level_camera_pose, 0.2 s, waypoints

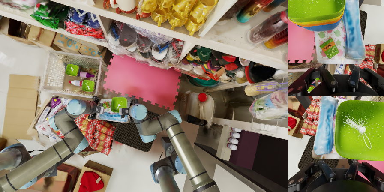R -46 1074 -29, -18 98 0, -1 0 100, 76. L -263 1073 -9, 11 99 -3, -19 -1 -98, 76. Camera 1629, 4 100 7, 100 -4 0
R489768243482598500499500600076 L434768248511599497481499402076

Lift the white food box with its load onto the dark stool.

R512775228481598500499500600075 L460775233510599498481500402075
